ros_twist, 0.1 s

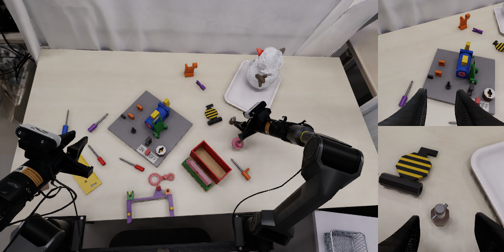R 392 -299 59, 54 46 -71, 67 -74 3, 51. L 204 206 308, 78 -32 -54, -40 -92 -4, 26. Camera -3 0 859, 41 -11 -91, -2 -99 11

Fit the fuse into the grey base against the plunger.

right_twist: {linear: {x: -0.006, y: 0.002, z: -0.006}, angular: {x: 0.02, y: 0.00, z: 0.01}}
right_gripper: {position: 0.050}
left_twist: {linear: {x: 0.000, y: 0.000, z: 0.000}, angular: {x: 0.00, y: 0.00, z: 0.00}}
left_gripper: {position: 0.027}
